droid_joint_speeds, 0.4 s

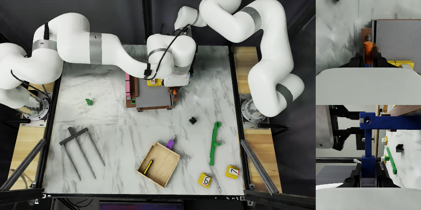R joints -52 50 -87 40 121 -68, 144 -204 132, -100 -10 0, 0 1 -100, 22. L joints 7 50 -126 -2 78 -88, 62 -134 142, 0 0 -100, -9 100 0, 15. Camera -317 -66 991, 33 1 -94, 1 -100 0

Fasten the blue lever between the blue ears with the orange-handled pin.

[0.00, 0.00, 0.00, 0.00, 0.00, 0.00, 0.80, 0.04, 0.00, 0.00, 0.00, 0.00, 0.04, 0.86]
